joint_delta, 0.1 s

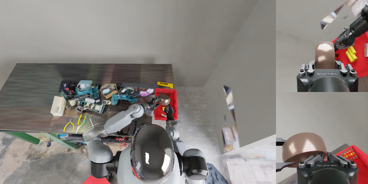R joints -80 76 16 95 42 19 0, 548 -192 160, 99 7 9, 10 -84 -53, 10. L joints 35 -62 24 -108 34 24 40, 514 -127 213, 56 -67 -49, -56 13 -82, 54. Camera -91 34 1313, 53 2 -85, 2 -100 -1

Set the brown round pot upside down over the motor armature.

R500500500500500500500521 L500500500500500500500460
